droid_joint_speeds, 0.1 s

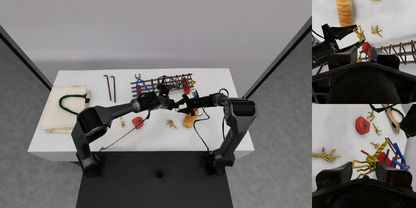R joints -5 110 -48 75 56 -24, 316 -142 157, 13 79 -60, 54 46 71, 42. L joints -58 109 -81 15 34 -47, 292 -85 236, 41 -42 -81, 41 88 -24, 26. Camera -161 3 1003, 51 -1 -86, -1 -100 1

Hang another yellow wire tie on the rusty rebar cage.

[-0.03, 0.00, 0.01, 0.02, 0.02, 0.02, 0.64, -0.01, 0.06, -0.04, -0.09, -0.04, 0.09, 0.75]
